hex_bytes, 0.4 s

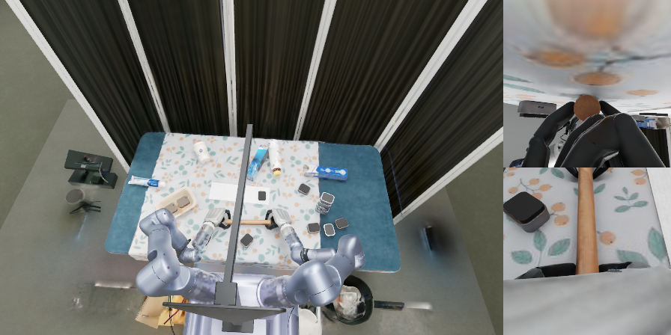R 88 1315 483, -77 64 -1, 3 5 100, 25, tips -11 96 117, -25 118 139, -30 80 93, -38 85 71, -52 85 59. L -91 1318 484, 82 57 -6, 3 6 100, 24, tips 19 94 114, 42 118 135, 34 78 80, 43 82 63, 56 84 49. Camera 1329, 1 86 52, 100 -1 0

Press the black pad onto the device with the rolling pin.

8BC7E275D8088057FEFFF8008008008008008008008008008008008008008008007427E076B800800800FFF800800800800800800800800800800800800800800800
